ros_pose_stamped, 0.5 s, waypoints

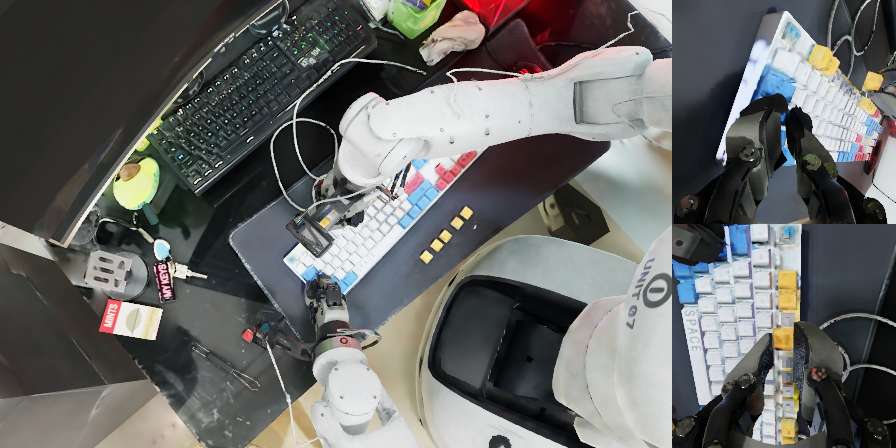R 474 -29 76, 16 42 -89, 94 -35 1, 14. L 444 62 41, 46 -65 -61, 8 -65 76, 0. Camera 379 167 1120, 7 -19 -98, -92 -39 0
right_pose: {position: {x: 0.4736, y: -0.0287, z: 0.0759}, orientation: {x: -0.800, y: -0.554, z: -0.191, w: 0.127}}
right_gripper: {position: 0.0144}
left_pose: {position: {x: 0.4438, y: 0.0624, z: 0.0408}, orientation: {x: 0.886, y: 0.134, z: 0.197, w: 0.398}}
left_gripper: {position: 0.0000}

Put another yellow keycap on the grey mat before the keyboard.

right_pose: {position: {x: 0.3173, y: -0.1335, z: 0.0749}, orientation: {x: -0.792, y: -0.567, z: -0.186, w: 0.129}}
right_gripper: {position: 0.0000}
left_pose: {position: {x: 0.4435, y: 0.0628, z: 0.0408}, orientation: {x: 0.887, y: 0.135, z: 0.197, w: 0.396}}
